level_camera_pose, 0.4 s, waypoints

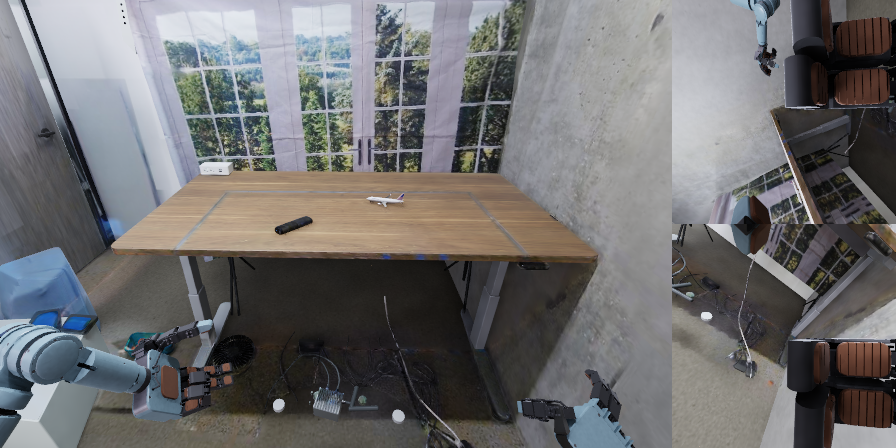R 447 648 406, -23 72 65, -97 -10 -22, 145, tips -79 -43 124, -126 -204 92, -101 -217 86, -14 -82 62, 5 -92 53. L -242 538 456, 87 -33 36, 33 94 7, 147, tips -81 47 121, -118 210 87, -93 223 82, -12 82 61, 8 92 53. Base. Camera 526, 0 47 88, 100 0 0
R612662352477572565403490478145t500500500i500500500m500500500r500500500l500500500 L439634364587467536533594507147t500500500i500500500m500500500r500500500l500500500 B500500500

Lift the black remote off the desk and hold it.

R612662352477572565403490478144 L447623361597519483491588547147
